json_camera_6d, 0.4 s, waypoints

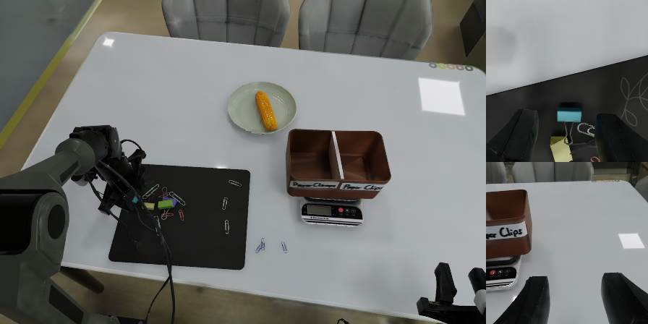R 352 184 540, 16 -63 76, 99 12 -11, 36. L -256 78 775, 1 52 85, 38 -79 48, 38. Camera 733, 0 -53 -85
{"right": {"position": [0.352, 0.184, 0.540], "rotation": [0.024, -0.770, -0.637, 0.986, 0.122, -0.111], "gripper": 0.036}, "left": {"position": [-0.256, 0.078, 0.775], "rotation": [-0.925, -0.321, 0.202, 0.379, -0.790, 0.482], "gripper": 0.038}}

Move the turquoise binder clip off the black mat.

{"right": {"position": [0.352, 0.184, 0.540], "rotation": [0.023, -0.770, -0.637, 0.986, 0.121, -0.111], "gripper": 0.036}, "left": {"position": [-0.255, 0.089, 0.797], "rotation": [-0.919, -0.333, 0.209, 0.393, -0.789, 0.472], "gripper": 0.038}}
